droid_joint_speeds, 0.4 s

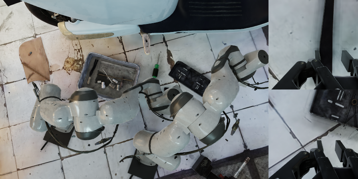R joints -14 25 -14 -106 16 122 -42, 558 -547 136, -4 18 -98, -7 98 18, 30. L joints -85 41 23 -100 -19 137 -64, 293 -285 23, 3 3 -100, -17 98 2, 46. Camera 118 -171 1338, 13 8 -99, 35 -94 -3

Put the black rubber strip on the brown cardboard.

[0.00, 0.00, 0.00, 0.00, 0.00, 0.00, 0.00, 0.65, 0.00, 0.00, 0.00, 0.00, 0.00, -0.01, 0.00, 0.48]
